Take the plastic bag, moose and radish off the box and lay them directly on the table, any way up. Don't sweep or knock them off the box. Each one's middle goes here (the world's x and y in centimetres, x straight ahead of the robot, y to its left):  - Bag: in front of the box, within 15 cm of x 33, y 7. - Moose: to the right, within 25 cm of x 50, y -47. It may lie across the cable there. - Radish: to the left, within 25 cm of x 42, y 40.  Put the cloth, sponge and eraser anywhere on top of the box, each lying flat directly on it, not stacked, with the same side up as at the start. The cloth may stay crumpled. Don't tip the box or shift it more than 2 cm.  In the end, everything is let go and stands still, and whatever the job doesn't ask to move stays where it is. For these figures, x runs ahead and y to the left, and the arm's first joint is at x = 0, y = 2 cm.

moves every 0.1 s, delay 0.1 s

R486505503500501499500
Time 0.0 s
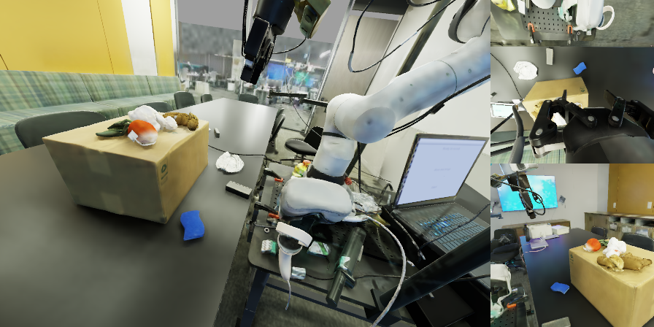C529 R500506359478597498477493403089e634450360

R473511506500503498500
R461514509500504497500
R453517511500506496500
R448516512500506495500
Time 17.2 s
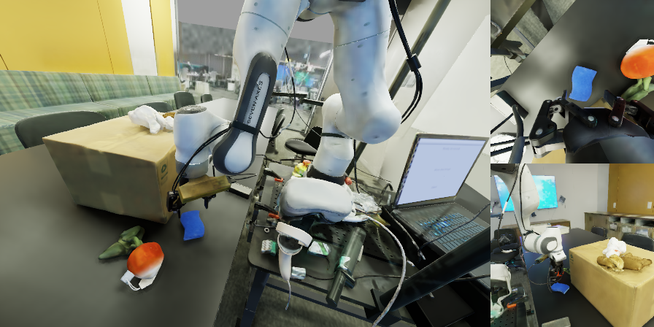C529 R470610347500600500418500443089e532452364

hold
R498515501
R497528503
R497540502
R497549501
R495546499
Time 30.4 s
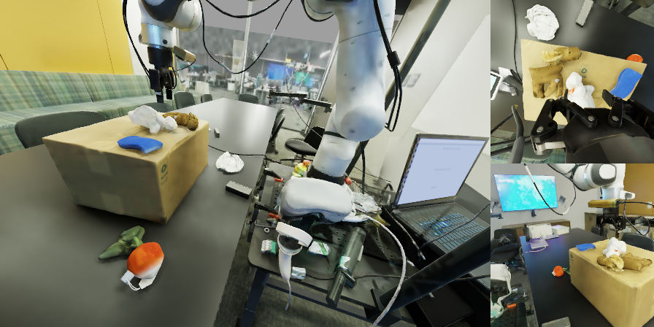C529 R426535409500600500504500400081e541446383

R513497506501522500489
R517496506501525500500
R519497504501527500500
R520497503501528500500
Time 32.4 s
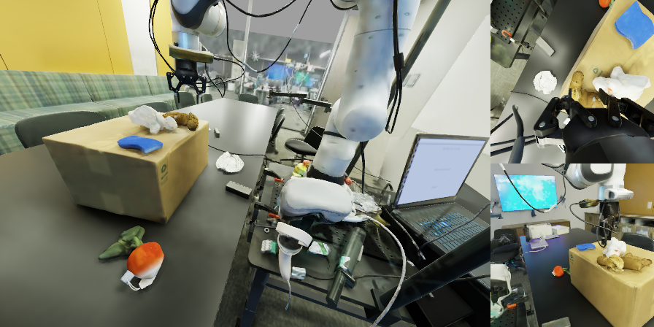C529 R445535419502600499406502465067e553439381

R510506502501519502500
R510506502502519502500
R507505501502514502500
R505503499502509502500
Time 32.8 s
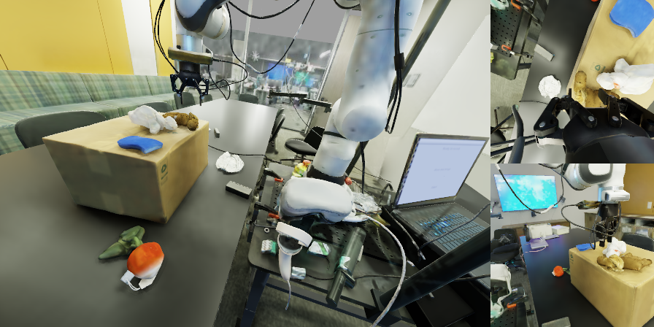C529 R448536421502600499402502481067e555438380

R503502499501505502500
R502501499501503502500
R502502499501502502500
R501502499501502502500
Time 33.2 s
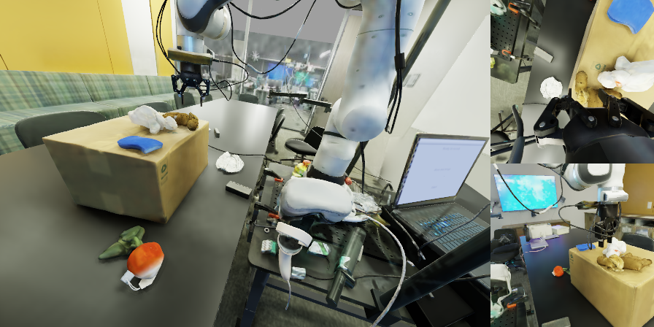C529 R448536421502600499401502486067e556438380

R502502498
R501501499
R501500499
hold
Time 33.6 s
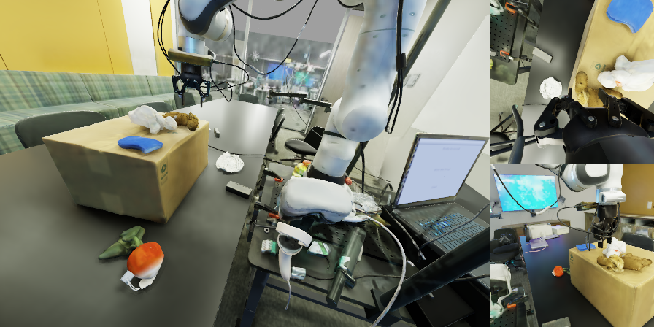C529 R449537420500600499401500487067e557437380

hold
hold
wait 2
R500513501
R500526500
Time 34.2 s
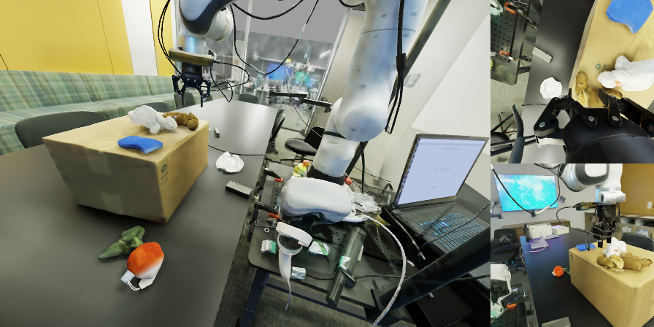C529 R449537420500600500401500487067e557437380

R498538499500501500500
R496545498
R495547499
R494546499
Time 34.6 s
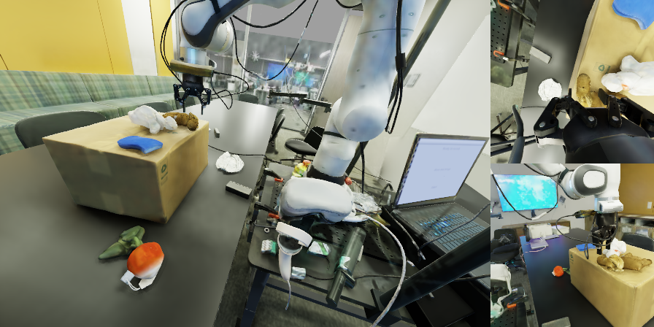C529 R450546420499600500401499488067e555438380

R495536500
R495527500
R495516500
R495508500
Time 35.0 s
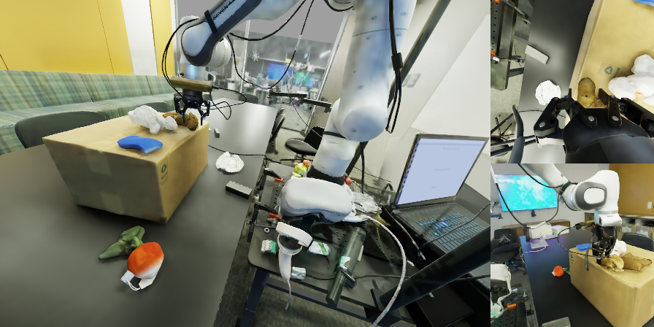C529 R449556420500600500401500488067e551440381

R496504500
R496503500
R496504500500500500460
R496504500500500500460
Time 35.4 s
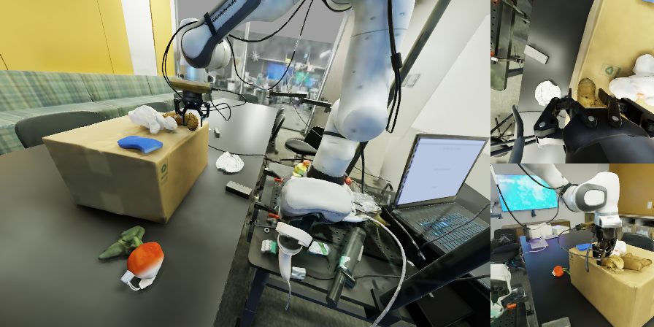C529 R449557420500600500401500488066e550440382

R497504500500500500460
R497503500500500499460
R497501500500500500460
R497500500500500500467
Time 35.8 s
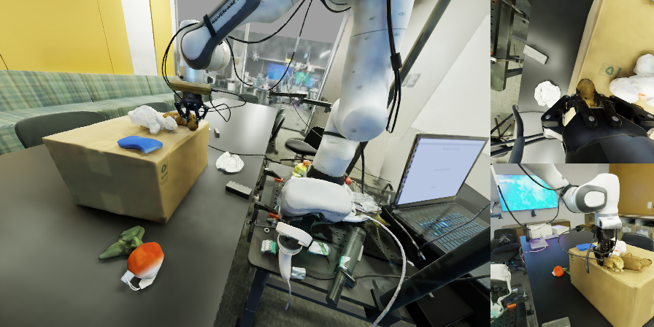C529 R449558420500600500401500488031e550440382

R498500500500500500470
R498500500500500500470
R498492500500500500470
R499485500
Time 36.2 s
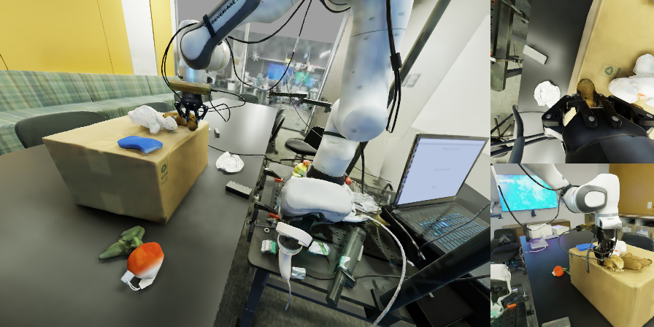C529 R448558420500600500401500488030e550440382

R500469501
R503455501
R514446514
R525442527
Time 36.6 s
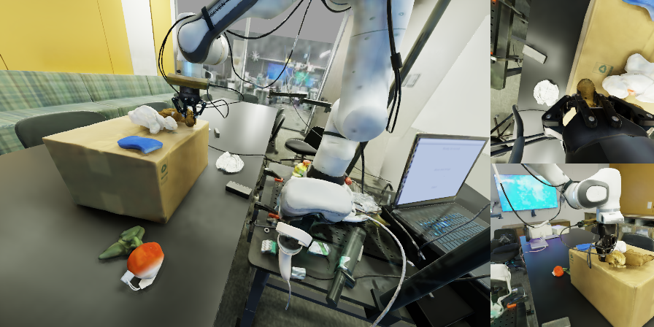C529 R446552420499600500401499488030e551440382

R530455533
R530470532500500498490
R526484524
R520492517499498498490
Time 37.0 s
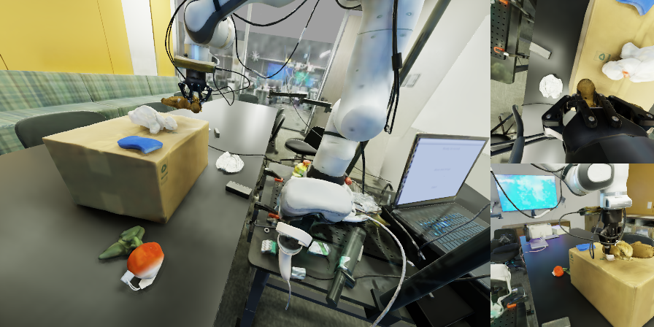C529 R451540429498600501400499491030e556438381

R517494512499497498490
R516494510499497499490
R515494510500497499490
R515493509500497499490
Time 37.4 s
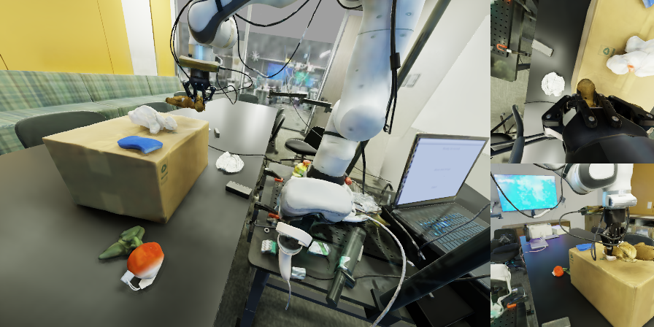C529 R453540433499600500400499492030e557438382

R515493509499497499490
R515493508499497499490
R514493506
R512493503
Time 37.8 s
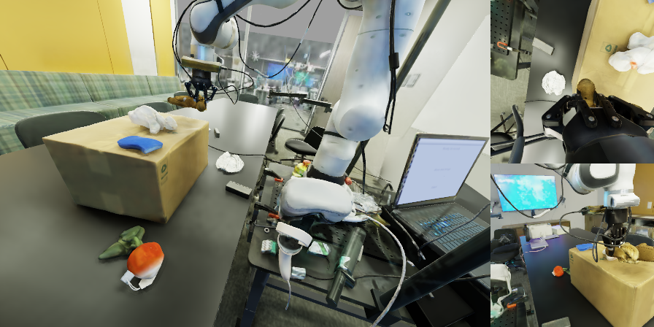C529 R454540435499600501400499491030e557438383

R511494501
R511494500
R510494500
R507494500
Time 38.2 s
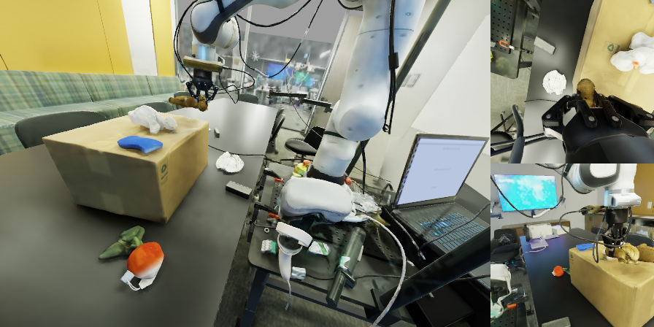C529 R456539436500600500401500490030e557437383

R505496499
R503499498
R502502498
R501503499
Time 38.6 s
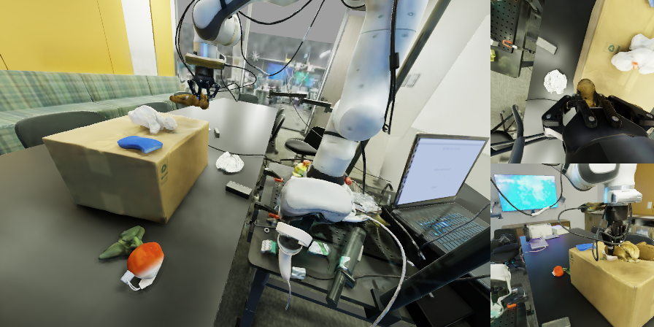C529 R457537436500600500401500489030e559437382

R500503499
hold
hold
hold
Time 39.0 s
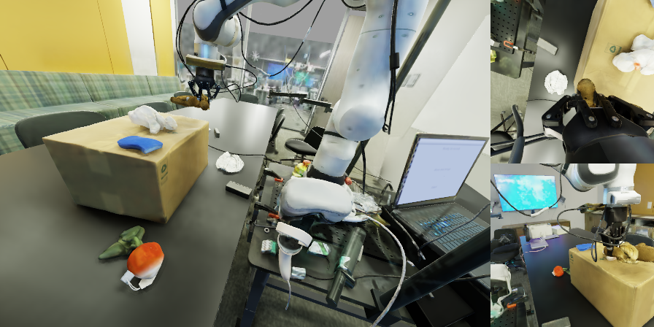C529 R458538436500600499401500489030e559437382

hold
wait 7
R507503513
R513505526
R518507535
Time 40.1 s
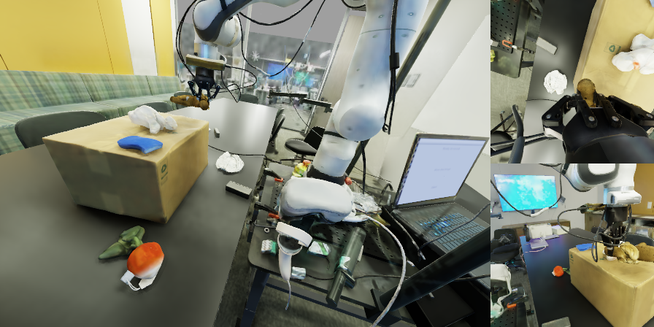C529 R458538437500600500401500489030e559437382

R521511543
R520514545500501500490
R517517542
R515521541
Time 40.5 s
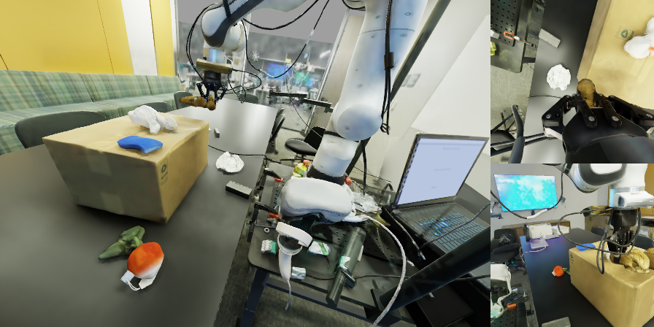C529 R464540448499600500400499490030e559437385

R514524541
R512524540
R511527540
R510529541
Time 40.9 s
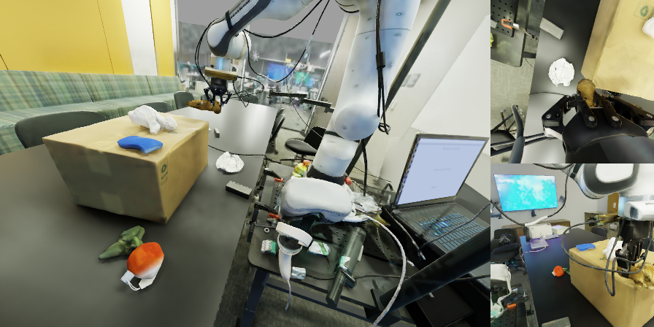C529 R469546459499600500400499491029e557438388

R508528540
R507530541
R505532542500500499490
R503531540
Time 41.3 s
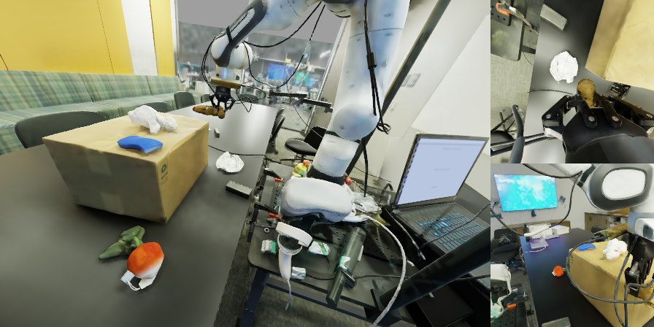C529 R474554469499600500400499491029e553441393

R502534540
R501536541
R500535539
R499537540
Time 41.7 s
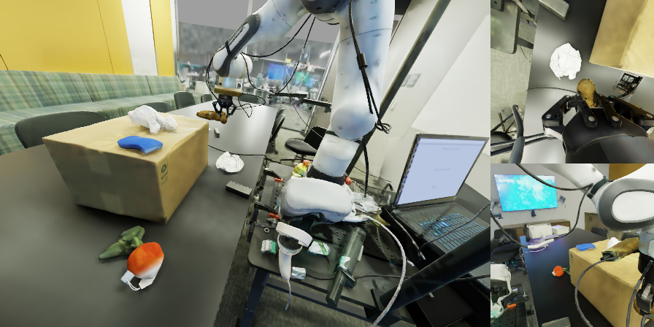C529 R476563478499600500400499492029e548445399

R499539540
R498537538500500499490
R498540538
R497541538
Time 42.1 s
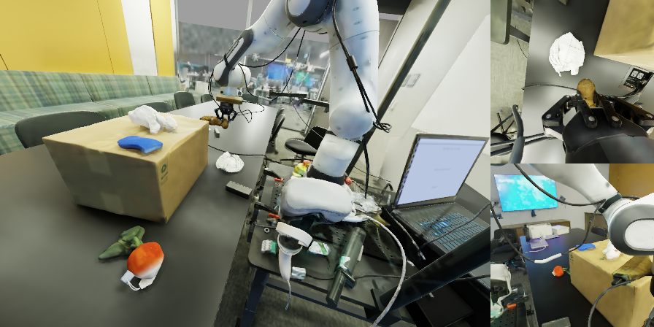C529 R478574487499600500400499492029e543451405

R497540536
R497542536
R496544535
R496542533
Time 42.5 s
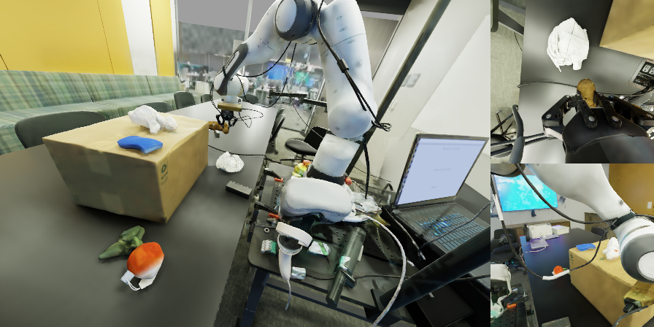C529 R479584495500600500400500493029e539458412

R495544533
R495546533499500500490
R495544531
R495547529
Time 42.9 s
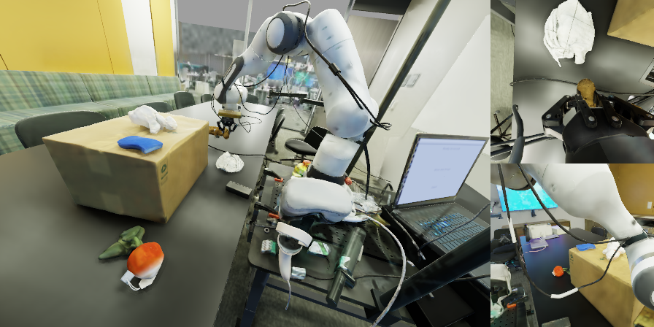C529 R480596502500600500400500494029e535467419

R495549528
R495548525
R495548520
R494547515
